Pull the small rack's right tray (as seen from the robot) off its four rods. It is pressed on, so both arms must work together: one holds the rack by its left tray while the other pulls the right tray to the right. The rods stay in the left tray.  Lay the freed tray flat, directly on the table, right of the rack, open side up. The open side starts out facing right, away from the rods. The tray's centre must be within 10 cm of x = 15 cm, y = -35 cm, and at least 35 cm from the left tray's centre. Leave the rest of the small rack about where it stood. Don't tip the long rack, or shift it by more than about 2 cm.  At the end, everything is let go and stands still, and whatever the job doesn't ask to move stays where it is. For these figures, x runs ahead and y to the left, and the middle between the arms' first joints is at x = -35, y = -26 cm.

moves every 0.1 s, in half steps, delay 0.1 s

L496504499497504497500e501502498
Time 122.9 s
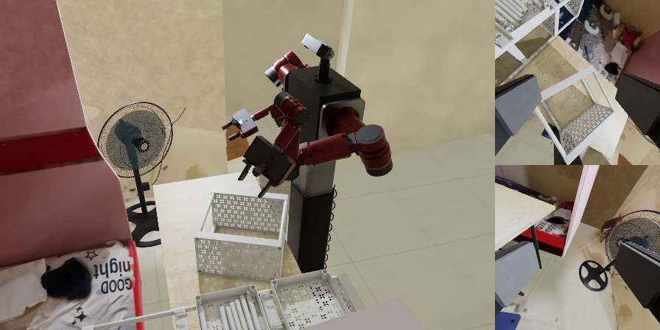C534 R474790751413538469457472586078e600757795 L506717538446582479426467559078e540722574

L482516496490518488500e502508490
L469534493481536476500e504514478
L459556489477548464500e507520470
L457580489477558458500e509524465
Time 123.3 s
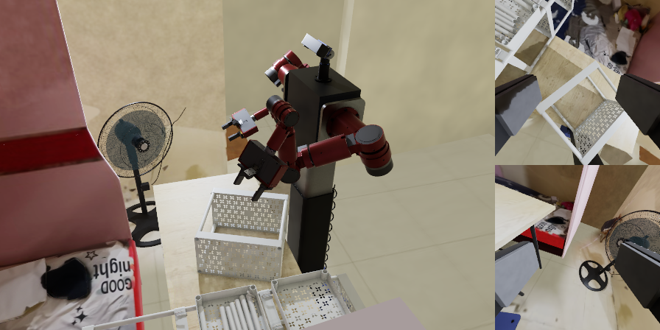C534 R474790751413538469457472586078e600757795 L501722537454587481437483576078e541724571

L462600492483564453500e512528462
L474618495492564452500e515528461
L489626496500562453500e516528461
L503622499506556460500e515524465
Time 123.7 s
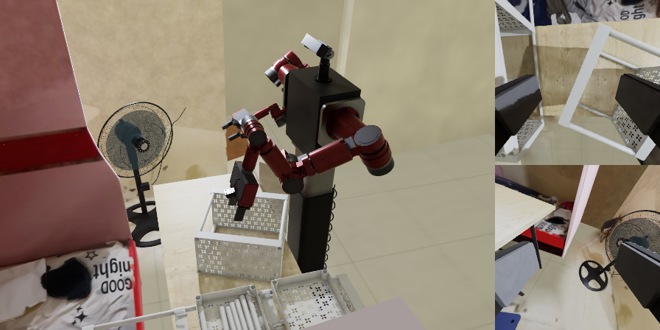C534 R474790751413538469457472586078e600757795 L493745536478597489482507598078e544730563

L513606500511546466500e515522471
L516582502510532474500e511516476
L513548500506518485500e507512486
L507518498502506494500e504506495
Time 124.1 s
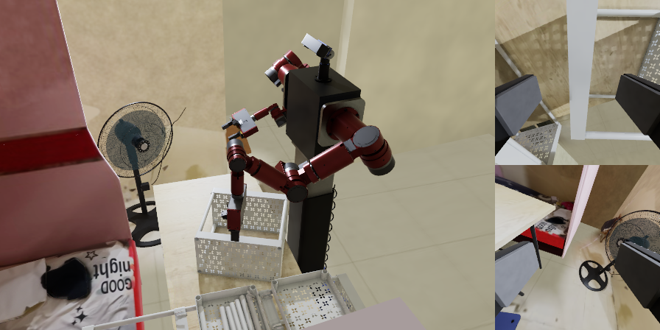C534 R474790751413538469457472586078e600757795 L495766537499600499514501599078e546734558

L503504499
hold
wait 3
R501500498e500500500
R498502493496500499500e498504499
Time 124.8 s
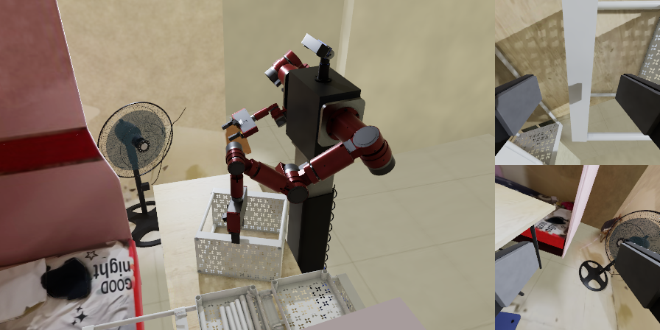C534 R474790751413538469457472586078e600757795 L495767537500600500516500599078e546734557

R499504485492500497500e495508496
R498502476490500498500e493510495
R497504469486502497500e489514494
R497506463482502496500e486516491
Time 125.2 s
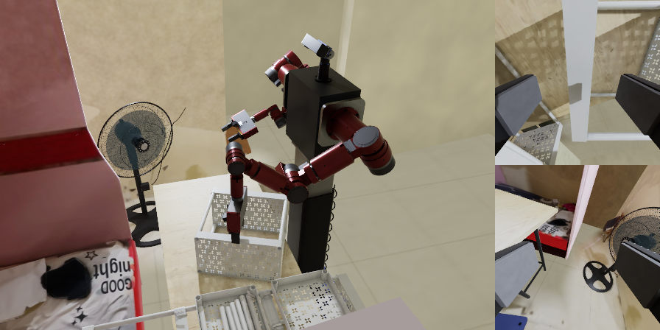C534 R474791747413537467457479588078e598759795 L495767537500600500516500599078e546734557

R496506454481500495500e484518490
R496506447479500494500e481522489
R496502441475500493500e479522488
R498502435474498490500e478524485
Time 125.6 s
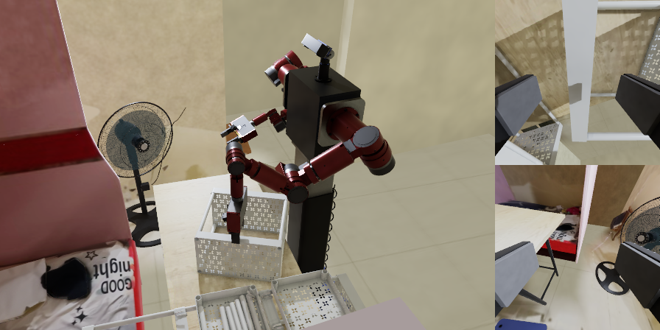C534 R473793736415536461457495590078e595763793 L495767537500600500516500599078e546734557

R497500428471498492500e474526484
R499498423471500492500e470528483
R500498419472498490500e469528480
R501494415468496488500e467528479
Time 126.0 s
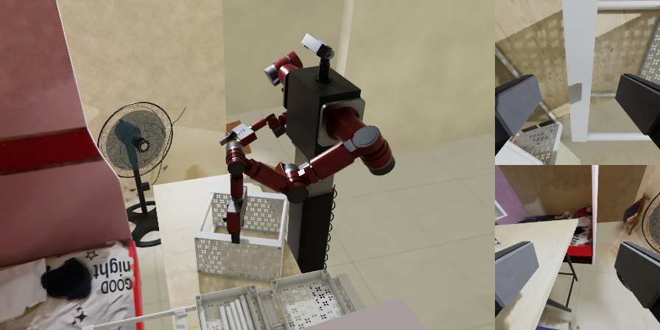C534 R473793718418532452457521588078e588769789 L495767537500600500516500599078e546734557

R503492411468496488500e465528479
R504490408468496488500e462528475
R507486405469496486500e460526475
R512484404469494486500e458526474
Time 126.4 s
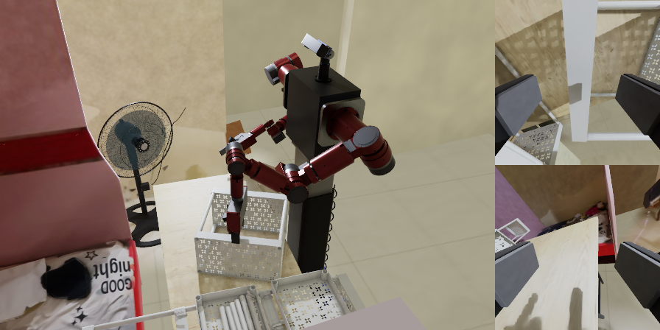C534 R474792701422528444458544579078e582774784 L495767537500600500516500599078e546734557

R514480403469492486500e457524473
R516480404471492485500e455522473
R518476404471492485500e453520472
R522476406471490485500e453518472
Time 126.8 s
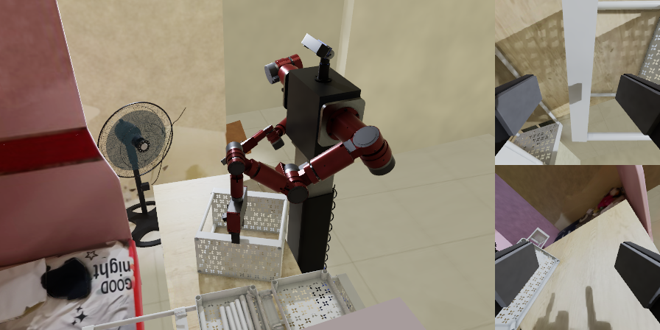C534 R477788680429523434462567564078e572779779 L495767537500600500516500599078e546734557

R525476409473490486500e452516469
R526476412475490487500e452514469
R530476413476490485500e450512469
R530478417478490485500e450510469
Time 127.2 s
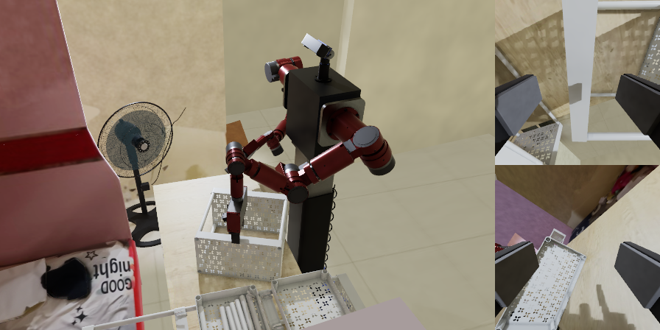C534 R483784660437517425467583546078e562782772 L495767537500600500516500599078e546734557

R531478422480488486500e452506469
R534478425481488487500e452504469
R534480430481490487500e452502469
R532484435483490487500e453500470
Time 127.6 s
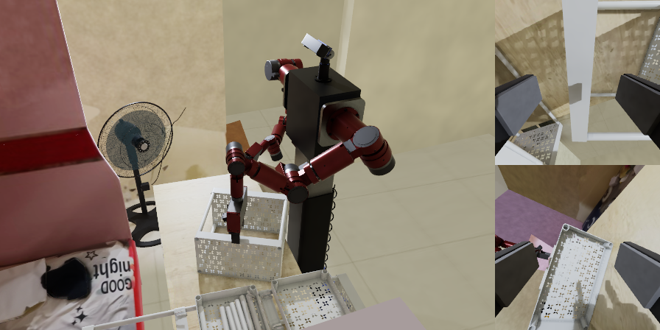C534 R491780644445511417475592529078e551784766 L495767537500600500516500599078e546734557

R533486440485490488500e455498471
R532488443487490489500e455496471
R529490449488490491500e457494473
R528490453488490491500e458492474
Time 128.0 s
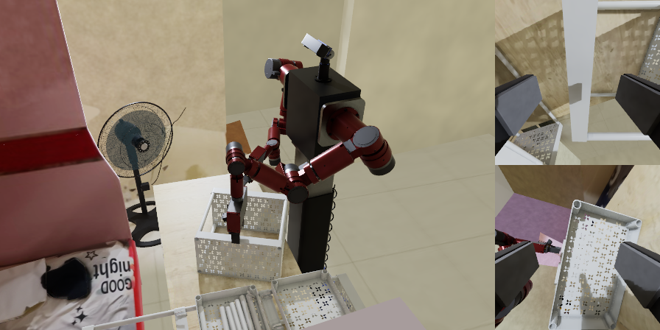C534 R498777631452507413483597517078e542783759 L495767537500600500516500599078e546734557

R527494457491490490500e462492475
R523494460490490492500e464490476
R521496465492492493500e466490477
R517500470494492493500e468488477
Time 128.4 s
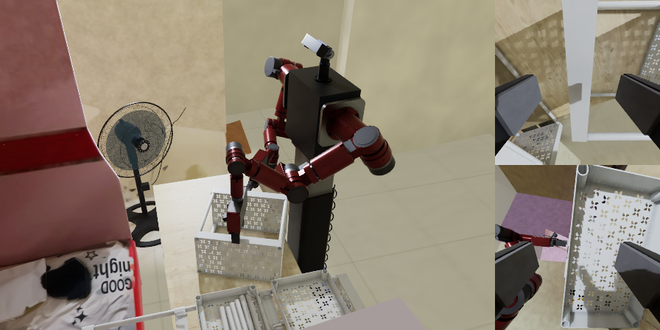C534 R504777621459504409491599508078e533781753 L495767537500600500516500599078e546734557

R517500472494492493500e471488481
R513500475494494493500e473488480
R513500477495494496500e476488483
R509500480497496497500e478490484
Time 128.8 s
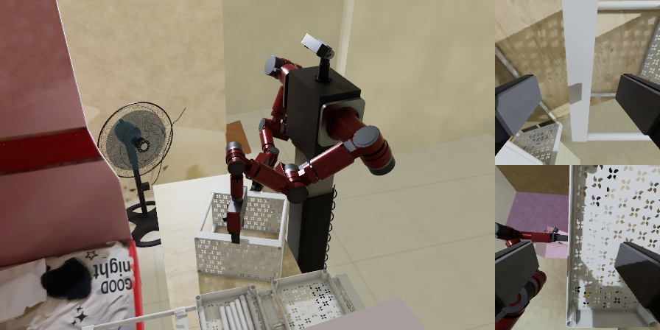C534 R507777616464502407496600503078e528779750 L495767537500600500516500599078e546734557

R508500484495496496500e481490487
R507502486497496497500e484492490
R504502489499496497500e486492491
R505500493e489494494
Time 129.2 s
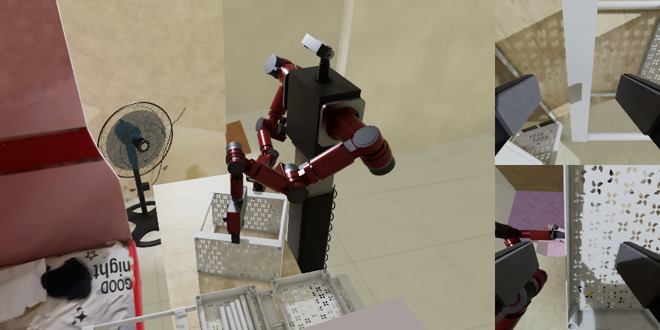C534 R508778613466501406499600501078e524777747 L495767537500600500516500599078e546734557

R502500494e493496495
R501500496498498499500e497498497
Re498500499
hold
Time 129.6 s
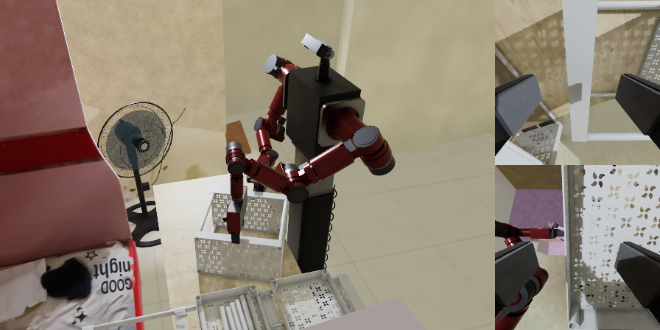C534 R509778612468500405500600500078e523776746 L495767537500600500516500599078e546734557

hold
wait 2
R497498490 L500510500
R495494483 L500518500
R496492482 L502520501
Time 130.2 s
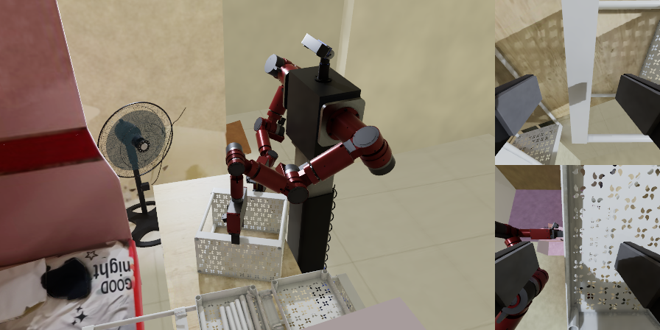C534 R508777611468500405500600500078e522776745 L495768537500600500516500599078e547735557

R495494483 L502518501
R497492486500500500463 L502516501500500500480
R497494486500500500463 L500514500500500500480
R496494488500500500479 L500514500500500500494
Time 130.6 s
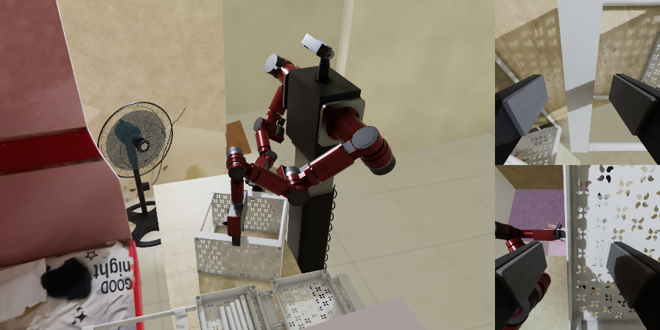C534 R507776607468500405500600500053e522774742 L495772537500600500516500599062e548738558

R498494489500500500495 L502512501
R498496489 L502510501
R497496490 L500510500
R498496493 L500508500
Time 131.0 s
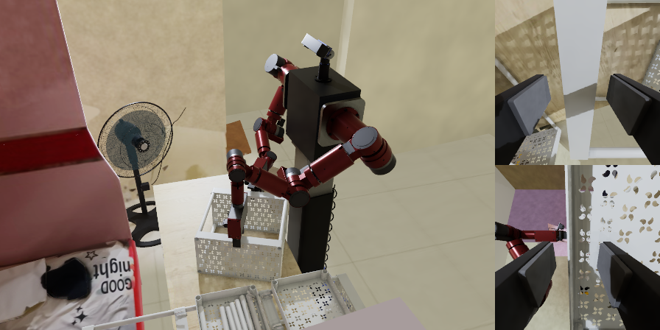C534 R506776605467500405500600500042e522773739 L495774537500600500515500599059e548739558

R498496493500500500485 L500508500
R498496493500500500485 L500508500
R500496494500500500495 L502506501
R500498494 L500506500
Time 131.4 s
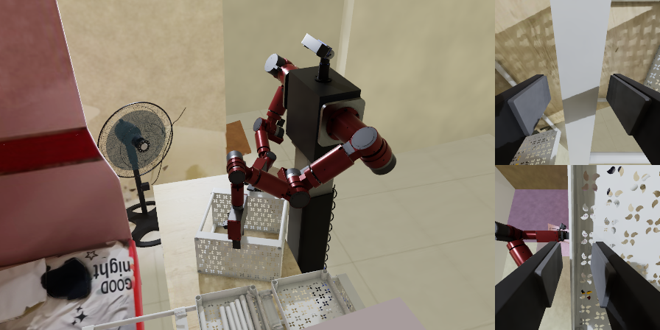C534 R506775603467500405500600500028e521772738 L496776537500600500515500599059e549740558

R498498495 L500506500
R500498496 L502504501
R500498496 L500504500
R500496496 L499506502
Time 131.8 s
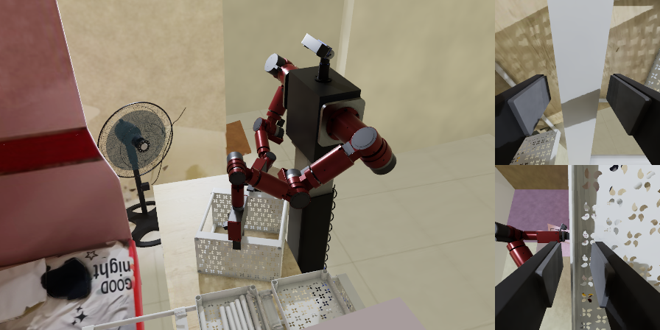C534 R505775603467500405500600500027e521772737 L496777537500600500515500599059e549741558

R500496496 L499506502
R500498496 L500504500
R500498496 L500504500
R500498496 L500504500
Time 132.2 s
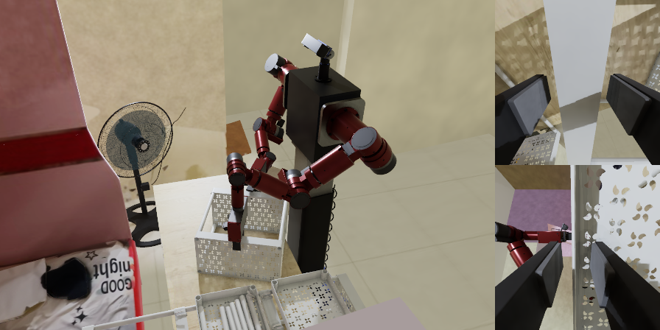C534 R505774602467500405500600500027e521771736 L495778537500600500515500599059e549742558

R500498496 L502504501
R500498494 L500506500
R500498494 L500506500
hold
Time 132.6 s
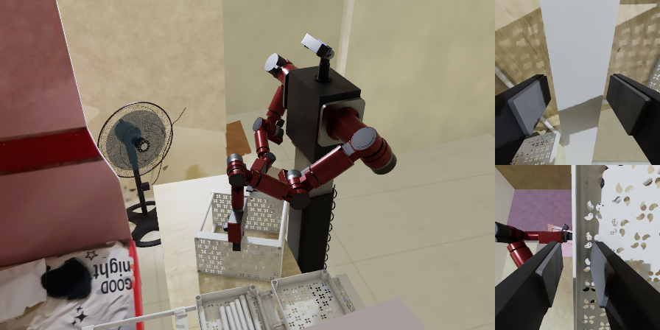C534 R505774601467500405500600500027e521771735 L496779537500600500515500599059e550742558

hold
hold
hold
R500500500500500500473 L500500500500500500460
R500500500500500500473 L500500500500500500460
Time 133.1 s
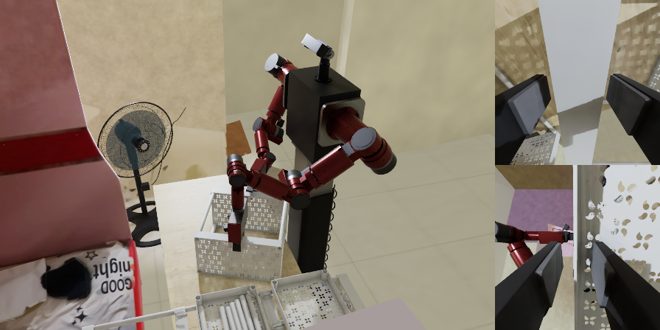C534 R505774600467500405500600500019e521771735 L496779537500600500515500599050e550742558

R500500500500500500490 L500500500500500500460
L500500500500500500468
L500500500500500500468
L500500500500500500468
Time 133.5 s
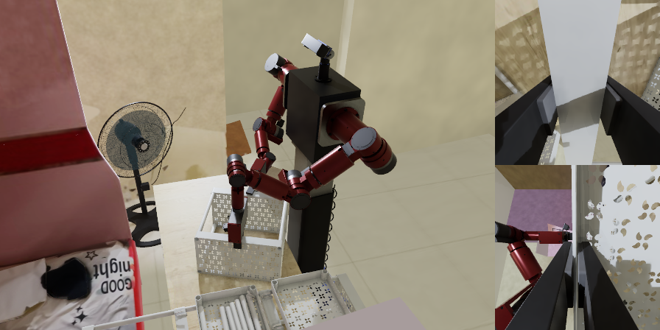C534 R505774600467500405500600500003e521771735 L496779537500600500515500599033e550742558

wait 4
R500500506
R502500511
R503500516
R501500520
R501500520
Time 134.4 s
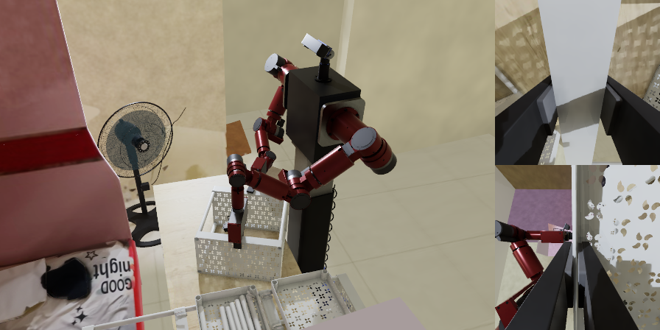C534 R505774603468500405500600500003e521772738 L496779537500600500515500599033e550742558

R501498520
R502492522
R502486522
R502482518
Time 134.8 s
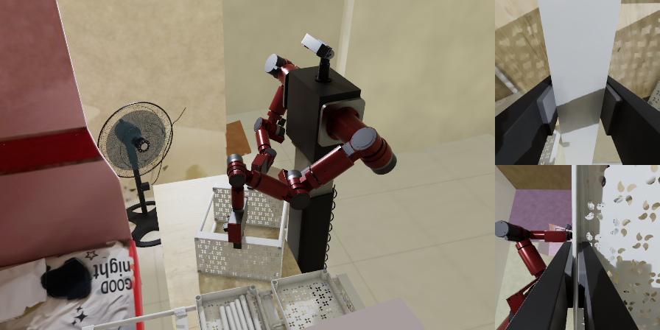C534 R506772607468500405499600500003e522774742 L496779537500600500515500599033e550742558

R501478513
R501486509
R497494509514494503498
R494494511529488508498
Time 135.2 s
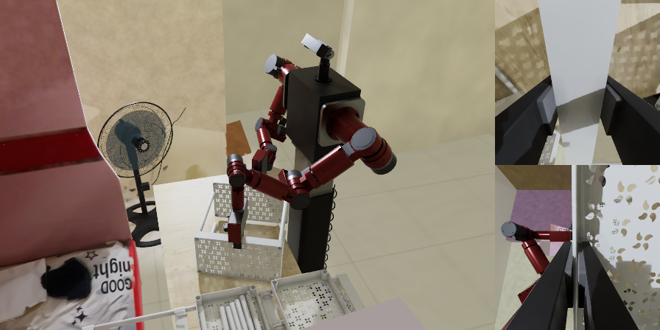C534 R506769610468503405499600503003e522775744 L496779537500600500515500599033e550742558

R492490516529486508499
R488490521526486510499
R487490517518490509498
R486490516516492508498
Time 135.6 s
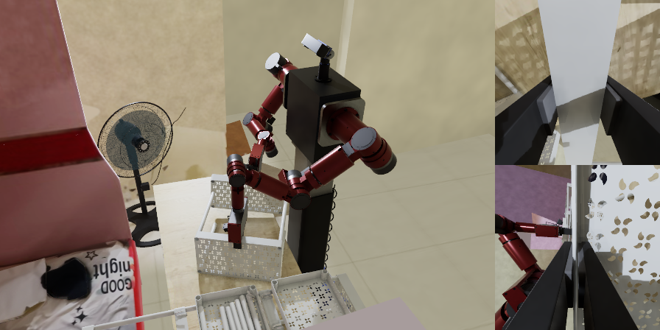C534 R504767614477522405492597524003e505766746 L496779537500600500515500599033e550742558

R482494519521492508498
R482490521519490507498
R486490514511494504498
R484492513512496507498
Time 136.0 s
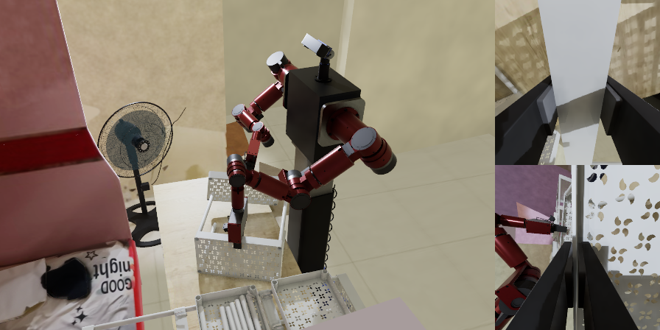C534 R502767618482533407487593535003e494757747 L496779537500600500515500599033e550742558

R484494520517492506498
R482490521517492506498e470462506
R483492517514494507498e486482503
R488492515513494505498
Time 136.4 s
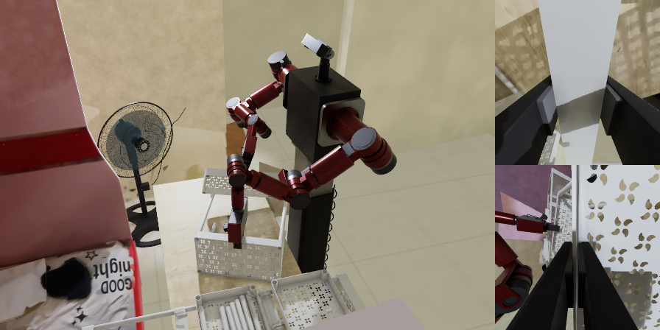C534 R498766622485544411481587546003e487749747 L496779537500600500515500599033e550742558

R486492514513494505498
R486490514511494504498e492484499
R487492512511494504498e501500498
R492494510510496502498
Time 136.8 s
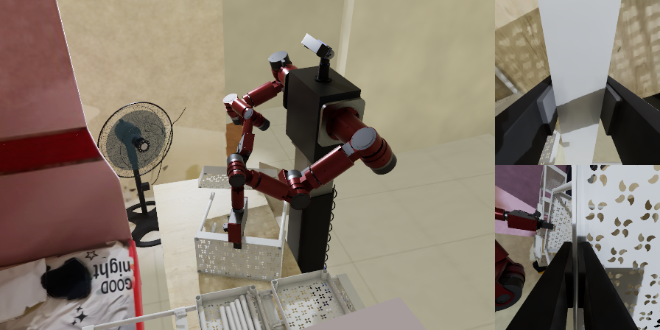C534 R496765625488553416476580554003e483743747 L496779537500600500515500599033e550742558

R493496506506498502498
R493496506508496503498
R495496509509496503498e508510490
R491492507509496505498e515522488
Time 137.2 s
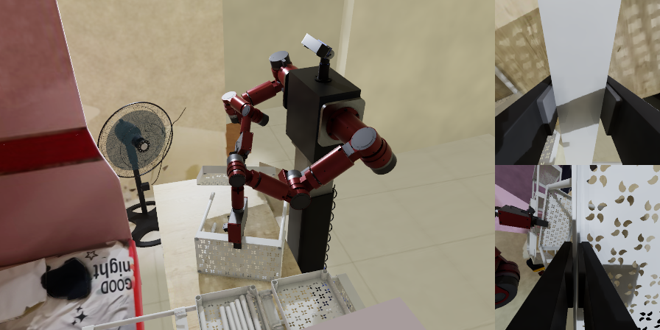C534 R494764627488558419473577558003e482740747 L496779537500600500515500599033e550742558

R500498504509496499498
R498494506506496500498
R496494505506496502498e510512491
R494496504506498502498e517524487
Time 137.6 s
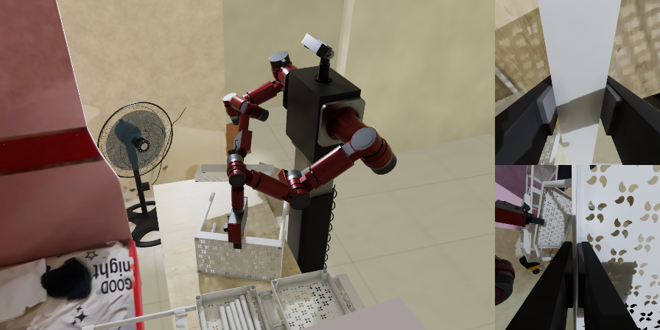C534 R492763629489563423470572563003e484742745 L496779537500600500515500599033e550742558

R501498503504498500498
R499498504504498501498
R493492508517492506498e503486474
R489488513531486509498e502466454
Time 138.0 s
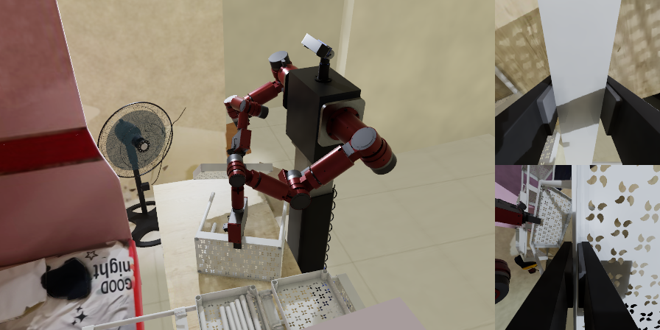C534 R492763630490567427468568566003e485743743 L496779537500600500515500599033e550742558

R499484502516492504498
R501490496
hold
hold
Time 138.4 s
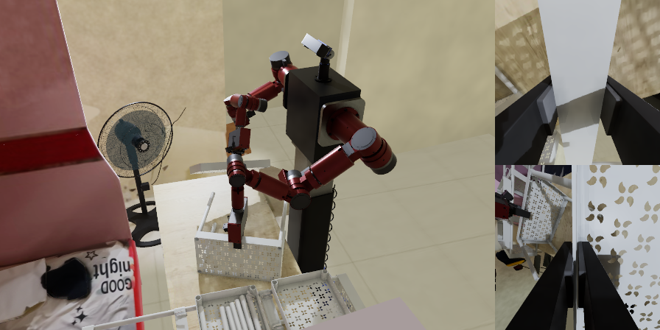C534 R491762631492574433463560571003e485739737 L496779537500600500515500599033e550742558

R500508500502500501498e501500498
R499532497508498501498e505500491
R498562495519494501498e509498480
R500588496527494501498e516496469
R498604499531492503498e522496463
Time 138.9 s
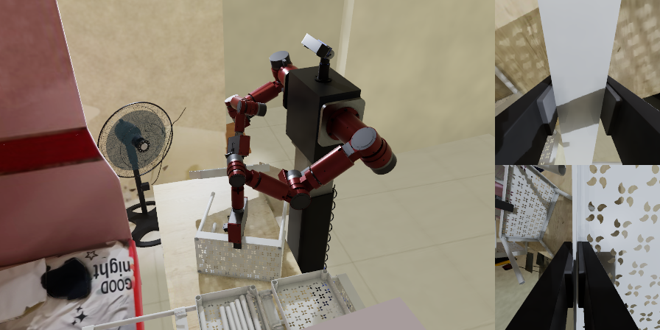C534 R491772631493581441461552576003e487739734 L496779537500600500515500599033e550742558

R493612506534492506498e526496458
R486612514536492507498e529496455
R482606521534492506498e534494455
R478594526532494505498e535494457
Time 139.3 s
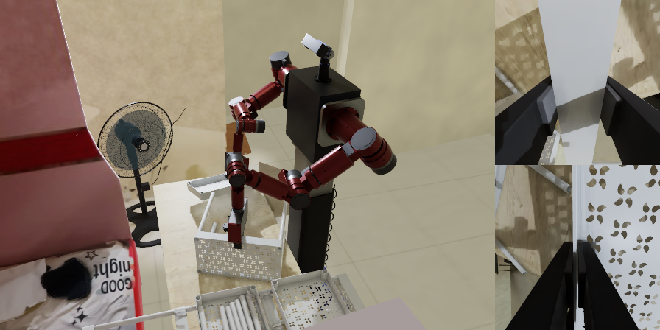C534 R488799634492594467453526585003e493738724 L496779537500600500515500599033e550742558

R473578528531496507498e537494456
R471560528526496510498e536494460
R472544524520496509498e531494469
R473530520514498507498e526496476
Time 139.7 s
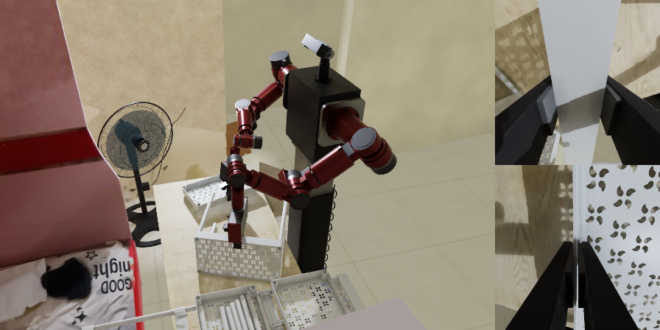C534 R481814640487598486450506586003e500736717 L496779537500600500515500599033e550742558

R477516515511500506498e520496482
R488508508506500502498e513498488
R496502500e506500496
hold
